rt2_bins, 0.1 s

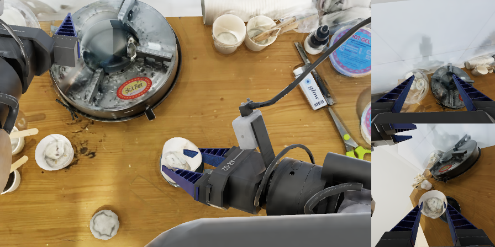R 248 26 102, 39 84 -38, 52 -54 -66, 54. L 440 214 222, 80 -14 -58, -18 -98 -1, 103. Camera 148 19 880, 19 -1 -98, -5 -100 0

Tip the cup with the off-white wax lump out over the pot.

0 127 129 127 129 129 128 138 128 128 128 128 128 128 0
